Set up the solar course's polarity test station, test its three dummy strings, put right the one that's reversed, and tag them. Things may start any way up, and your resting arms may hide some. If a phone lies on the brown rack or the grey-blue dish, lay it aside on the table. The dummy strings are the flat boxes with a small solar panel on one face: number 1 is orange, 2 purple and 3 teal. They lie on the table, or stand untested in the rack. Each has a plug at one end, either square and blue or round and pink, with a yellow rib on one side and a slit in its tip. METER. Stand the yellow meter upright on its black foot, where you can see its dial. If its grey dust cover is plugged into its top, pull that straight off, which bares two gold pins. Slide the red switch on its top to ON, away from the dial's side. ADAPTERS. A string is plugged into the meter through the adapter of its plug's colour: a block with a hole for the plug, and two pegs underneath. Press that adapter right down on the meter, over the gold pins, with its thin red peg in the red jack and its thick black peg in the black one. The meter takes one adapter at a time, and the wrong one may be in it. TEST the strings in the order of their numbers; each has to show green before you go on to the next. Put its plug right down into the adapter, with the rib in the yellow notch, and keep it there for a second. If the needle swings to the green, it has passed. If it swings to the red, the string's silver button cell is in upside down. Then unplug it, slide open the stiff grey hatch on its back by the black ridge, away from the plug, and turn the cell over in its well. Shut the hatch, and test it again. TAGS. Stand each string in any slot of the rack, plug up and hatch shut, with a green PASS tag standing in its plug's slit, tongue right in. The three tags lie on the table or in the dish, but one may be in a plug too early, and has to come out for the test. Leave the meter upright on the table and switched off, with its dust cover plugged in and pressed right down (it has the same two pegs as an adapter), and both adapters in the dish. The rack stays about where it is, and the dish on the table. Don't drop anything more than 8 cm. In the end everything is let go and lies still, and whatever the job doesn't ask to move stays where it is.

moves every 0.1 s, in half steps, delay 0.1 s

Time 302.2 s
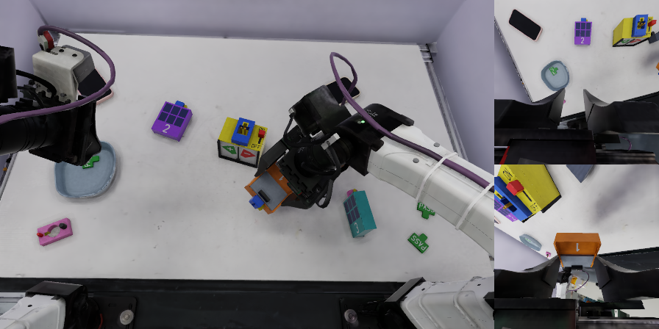C563 R514647312473595514566529431072 L435621322513580558595507469042

R538590478472544455490
R528584483482528468490
R527566480487516478490
R529558474489508483490
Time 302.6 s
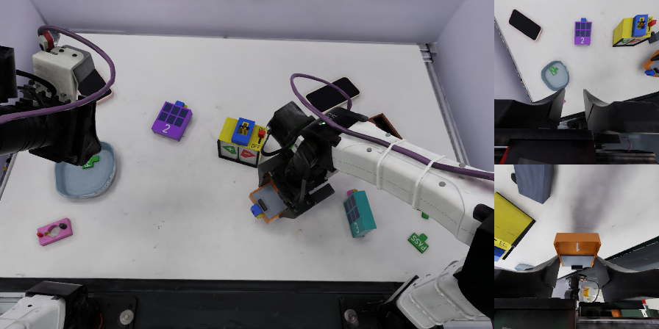C563 R516659312492600505554508417072 L435621322513580558595507469042

R533544470489506485490
R533534470490504486490
R529524473490504486490
R529522473490504486490
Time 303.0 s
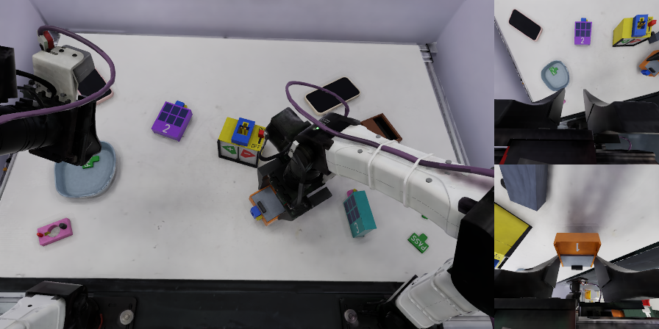C563 R517663312493600504553507416072 L435621322513580558595507469042

R530522471490504486490
R530522471490504486490
R528520472492502488490
R518512479493502491490
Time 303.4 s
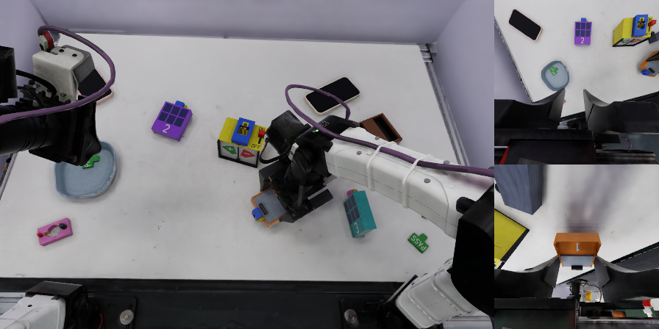C563 R518665311496600503552505415072 L435621322513580558595507469042

R513504488496500494490
R507498492
R504498495
hold
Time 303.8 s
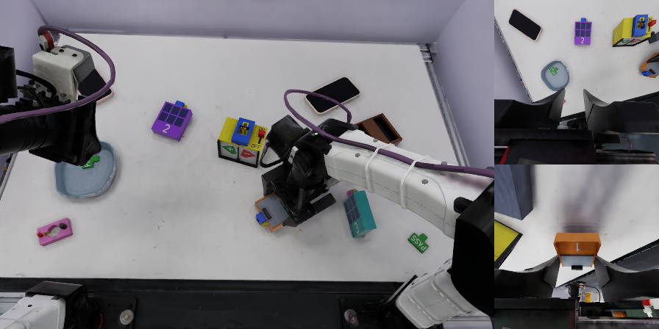C563 R520666309499600501552501415072 L435621322513580558595507469042

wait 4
R494506504501500503490
R490516505503502503490
R488524504
R489530502
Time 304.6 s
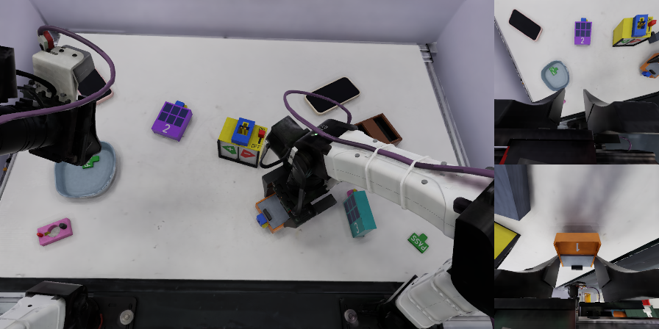C563 R520667308500600501552501415072 L435621322513580558595507469042

R492528504502500501490
R494526504
R495518507
R495514507
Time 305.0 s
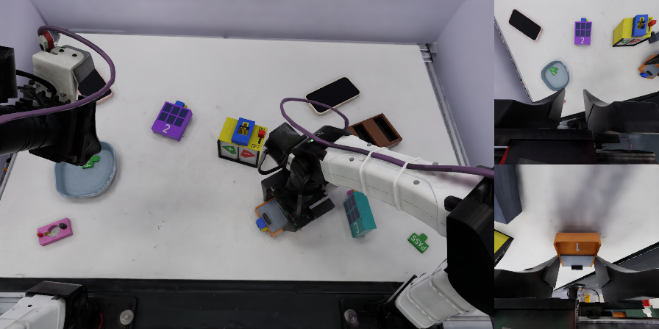C563 R520670307500600500552500415072 L435621322513580558595507469042

R495510509
R495510507
R495510507
R495510507
R496508505
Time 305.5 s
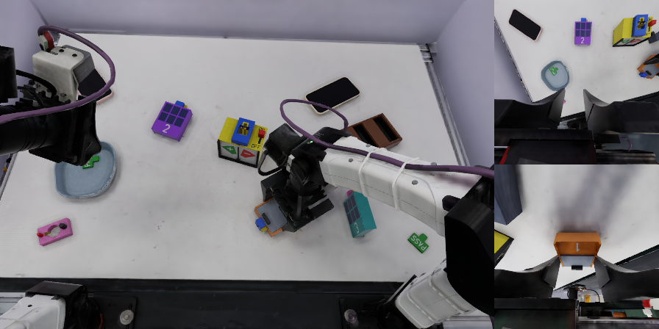C563 R520670307500600500552500415072 L435621322513580558595507469042

R499504504
hold
hold
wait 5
R499500502500502500524
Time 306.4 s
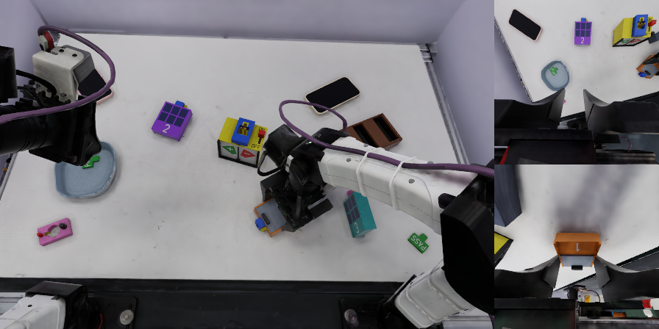C563 R520671308500600500552500415072 L435621322513580558595507469042

R499500502500502500524
R499500502500502500523
hold
R503498497
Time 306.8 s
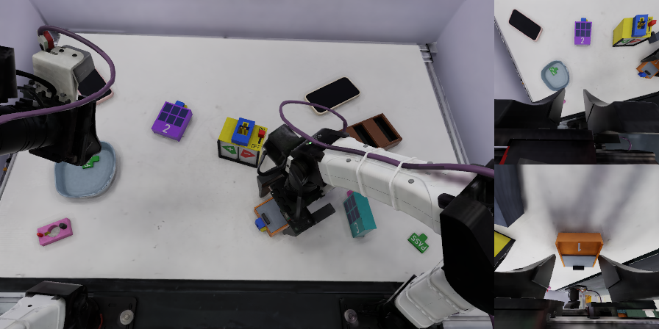C563 R519671308499600502552502414094 L435621322513580558595507469042

R503498497
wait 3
R504498495496498499500
R507500492495498496500
R509482488493498495500
R510466485493498495500
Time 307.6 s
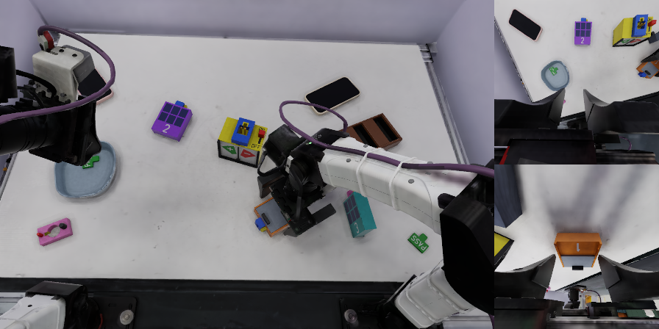C563 R520671308500600500552500414094 L435621322513580558595507469042

R509442486493500495500
R505422491
R504406489501468498500
R506398483503436499500
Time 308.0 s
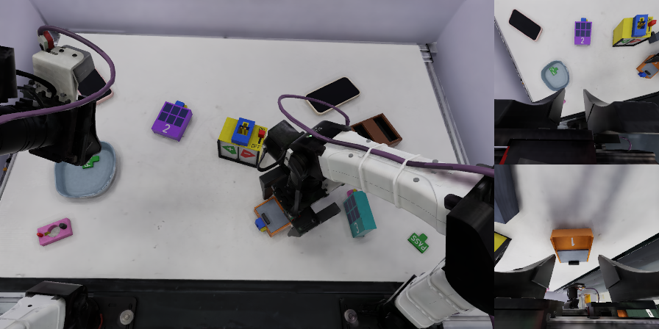C563 R521666306503600496552495415094 L435621322513580558595507469042

R507412477502406494500
R509430471501388492500
R512450468500380489500
R516462470496376488500
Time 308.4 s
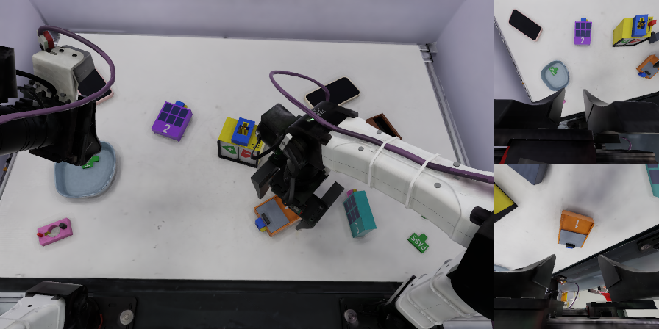C563 R519655304505600500579496439094 L435621322513580558595507469042

R517474477495376485500
R516480485493376485500
R516486491493376485500
R516486497491376484500
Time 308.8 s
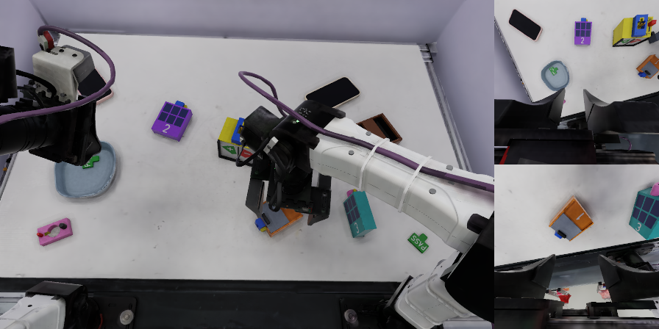C563 R520652298510599502599490490094 L435621322513580558595507469042

R514486503491376484500
R512488509491376484500
R508490512489376483500
R505492515487378482500
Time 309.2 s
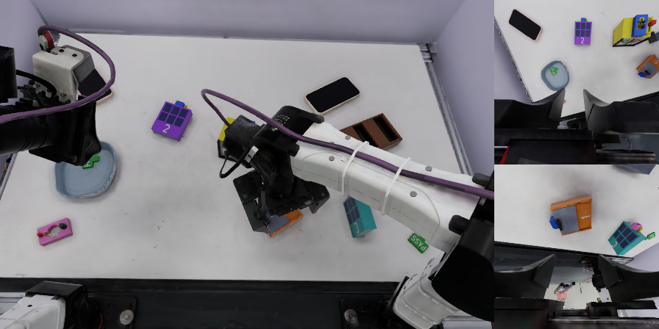C563 R523651296516599505588484544094 L435621322513580558595507469042

R499494521487378482500
R495496524485378482500
R490498526486378480500
R485500529484378479500
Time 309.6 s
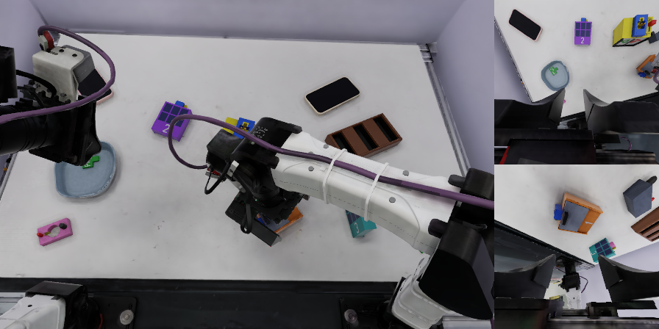C563 R524652296521597508550482584094 L435621322513580558595507469042

R478504530484380479500
R473510533482382480500
R467516532484388481500
R460524532485394484500
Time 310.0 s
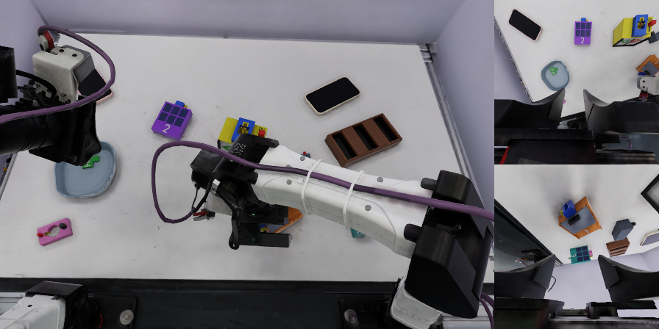C563 R524653298527596512498488599094 L435621322513580558595507469042

R460532528488410487500
R464540523489422489500
R480546514491446490500
R496548505493466491500
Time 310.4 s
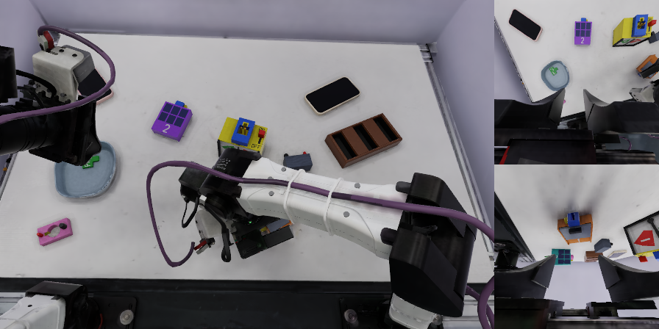C563 R521657302527595517459495591094 L435621322513580558595507469042

R499536502496480494500
R497522503496486499500
R492510504498490499500
R493508502497492501500
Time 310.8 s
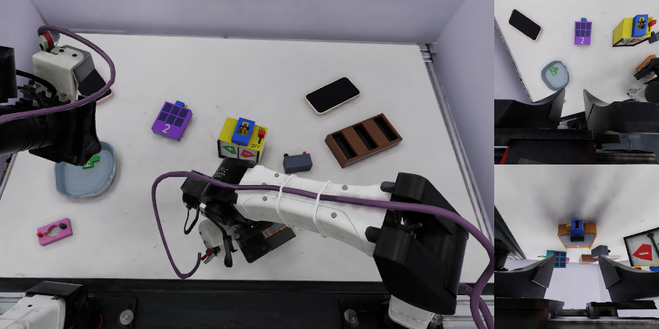C563 R521661302529594518451499587094 L435621322513580558595507469042

R496506500498492499500
R496506500498494499500
R496506500498494499500
R498506499
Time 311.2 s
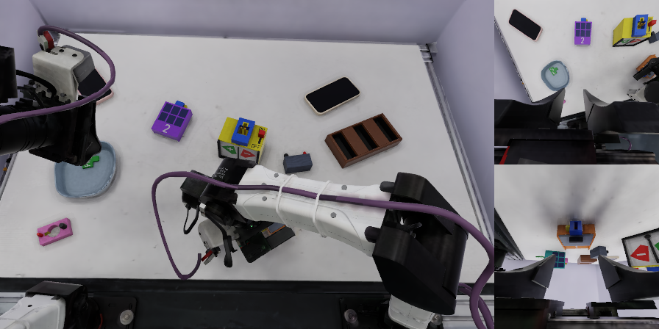C563 R521662303529594518449499586094 L435621322513580558595507469042

R498504499
hold
hold
hold
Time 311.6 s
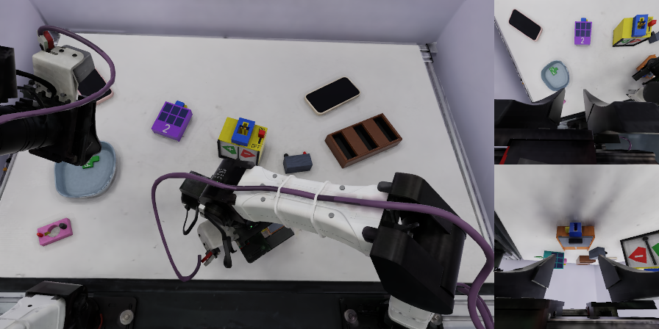C563 R520662303528594518448499585094 L435621322513580558595507469042

hold
R499518504501500503500
R495534509502500505500
R500548511
R502554511503500503500
R507546509502500501500
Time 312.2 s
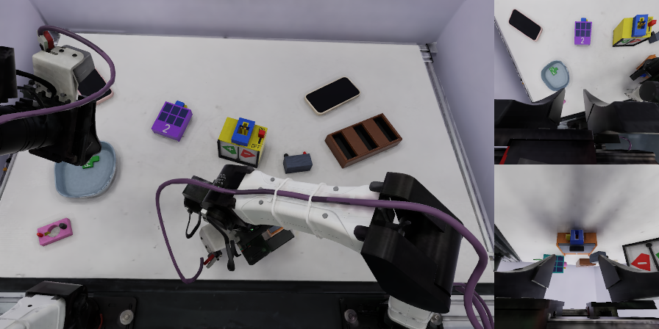C563 R521667302528594518447500585094 L435621322513580558595507469042

R508538507501500498500
R505520508
R503508510
R501500509
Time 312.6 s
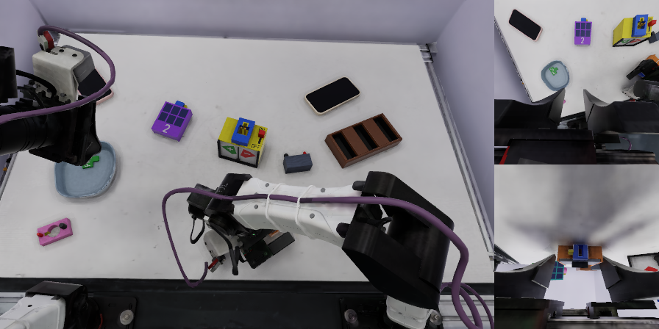C563 R522673302530594517446501584094 L435621322513580558595507469042

R503498510
R503498510502502501460
R504498508502502501460
R504498506502502501460
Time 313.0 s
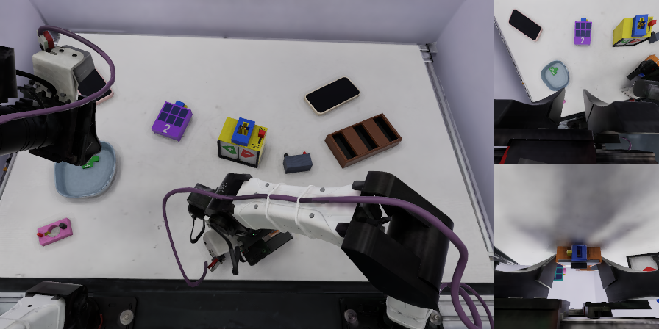C563 R522673303529594518446501584078 L435621322513580558595507469042

R503498503500502500460
R501498503500502500460
R502498501500502500460
R500498500
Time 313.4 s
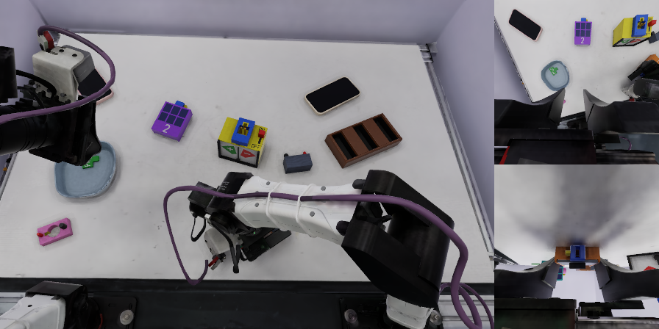C563 R523673303530594518447500585072 L435621322513580558595507469042

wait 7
R506478496499500497490
R513458494498500493490
R519430501506512496490
R522404510516524502490
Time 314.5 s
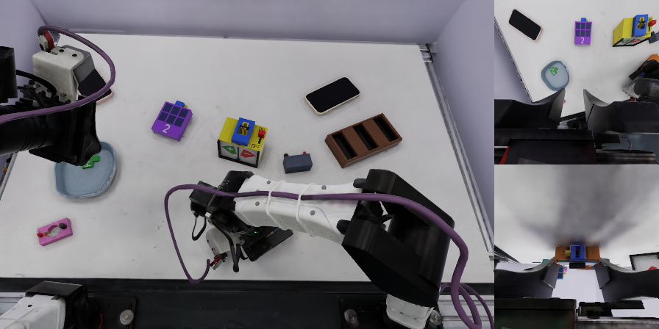C563 R524672303532593517447503585072 L435621322513580558595507469042

R538378536537550514490
R558360556555572523490
R578364572567588527490
R586378577570594529490
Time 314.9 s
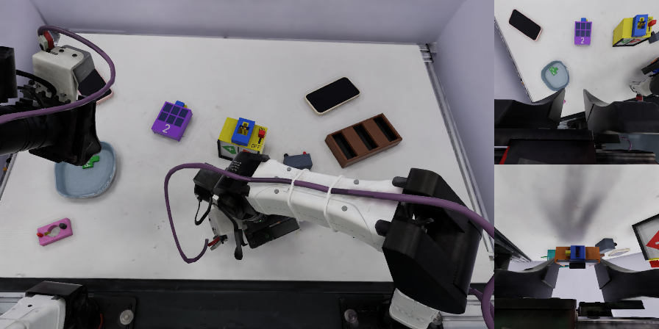C563 R528659307531592523467488594072 L435621322513580558595507469042

R587398575572596529490
R583410576574596530490
R579416579577594533490
R576420582581594535490
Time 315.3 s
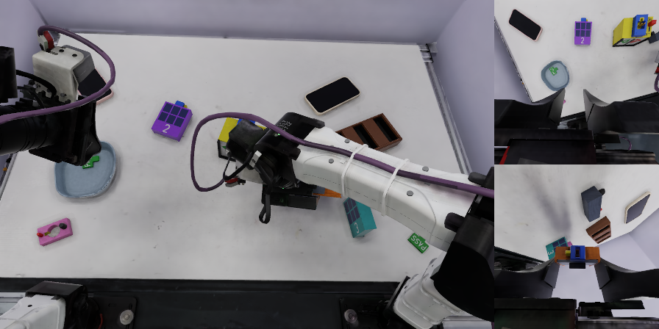C563 R541648316534587534514459590072 L435621322513580558595507469042

R574424588587594537490
R573428591590594538490
R572432593593592537490
R574434594596592536490
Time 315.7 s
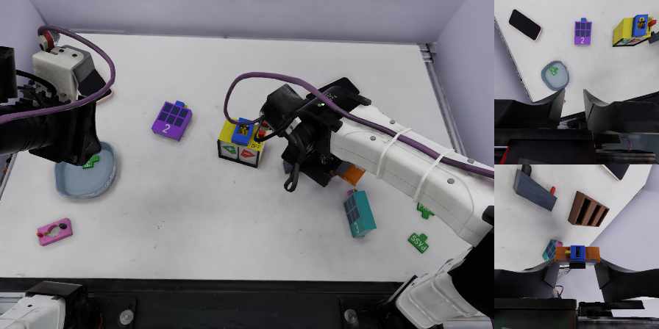C563 R553642326543579543554439558072 L435621322513580558595507469042

R575436596600590535490
R575438596604590535490
R577442597607590534490
R579444596610588532490
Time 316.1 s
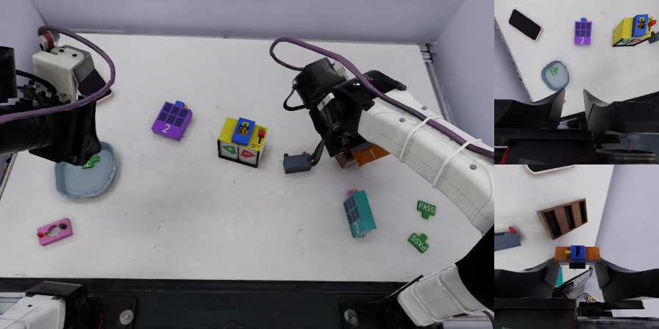C563 R564639338554569549576436507072 L435621322513580558595507469042

R585452594613588529490
R587462592614588526490
R589478589611586522490
R587496586608584519490
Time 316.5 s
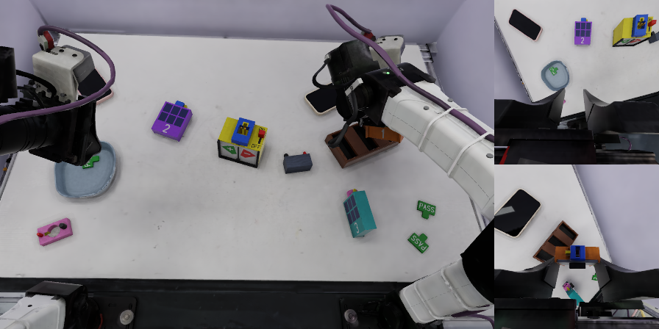C563 R576635351567555551574456450072 L435621322513580558595507469042

R583520580598574513490
R578536572590566510490
R559546552567548504490
R543550540549534499490
